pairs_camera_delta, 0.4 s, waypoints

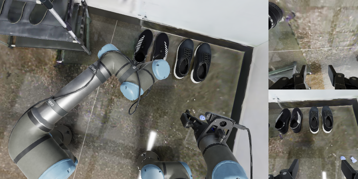R 258 104 637, 13 -37 92, 96 30 -2, 87. L -60 -76 843, -51 1 86, -25 96 -16, 50. Camera 1079, 0 -10 -100

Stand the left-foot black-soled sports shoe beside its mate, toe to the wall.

R: position x=+0 y=+0 z=+0 grip=+1 | L: position x=-13 y=+14 z=-17 rotation rx=+0.0 ry=+0.1 rz=+0.0 grip=-1
